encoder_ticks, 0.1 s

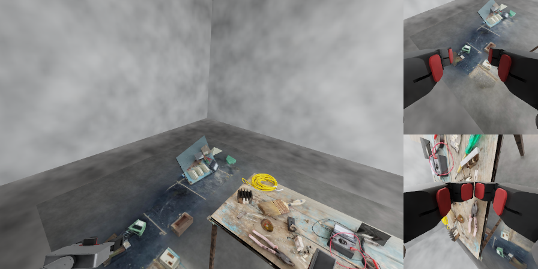R joints 103 -94 42 99 -39 -107 -12, 532 -460 67, 50 -47 -73, -53 50 -69, 2. L joints -82 -95 102 -102 20 50 -19, 702 437 -8, 74 4 -67, 2 -100 -3, 106. Torso joints 542. Base. Camera 121 1 824, 92 -2 -40, 0 -100 3
3221,978,2526,3171,1609,832,1906,2,1111,972,3214,887,2279,2613,1828,106,542,0,0,2048

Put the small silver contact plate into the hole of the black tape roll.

3232,990,2550,3191,1636,826,1879,1,1111,972,3214,887,2279,2613,1828,106,542,0,0,2048
